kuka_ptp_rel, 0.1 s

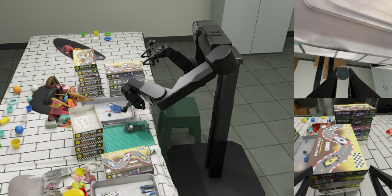R joints 3 8 -6 -137 -10 -2 65, 366 -241 236, 93 0 -36, 0 -100 -2, 99. L joints 60 -9 -81 67 96 77 -89, 396 17 48, -54 -20 -82, 36 -93 -1, 19. Camera 545 1630 1222, -9 -82 -56, -99 11 0

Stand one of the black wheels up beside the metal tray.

R: GRIP(99.2)
L: PTP_REL {A1 0.55, A2 0.04, A3 -1.26, A4 -1.17, A5 5.92, A6 -0.75, A7 4.37}
L: GRIP(8.0)
